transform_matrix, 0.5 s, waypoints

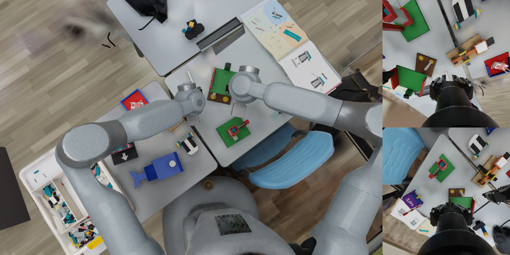R 533 -120 150, 24 -8 -97, 31 95 0, 5. L 570 56 97, 40 -5 -91, -4 100 -7, 26. Camera 257 85 1165, 14 -2 -99, -10 -100 0
right matrix: -0.920 0.310 0.240 0.533 0.300 0.951 -0.081 -0.120 -0.254 -0.003 -0.967 0.150; gripper: 0.005
left matrix: -0.914 -0.042 0.403 0.570 -0.069 0.996 -0.051 0.056 -0.399 -0.075 -0.914 0.097; gripper: 0.026

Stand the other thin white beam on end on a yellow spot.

right matrix: -0.919 0.311 0.241 0.533 0.301 0.950 -0.080 -0.120 -0.253 -0.001 -0.967 0.150; gripper: 0.000
left matrix: -0.931 -0.209 0.298 0.603 -0.207 0.978 0.037 0.044 -0.299 -0.027 -0.954 0.073; gripper: 0.027
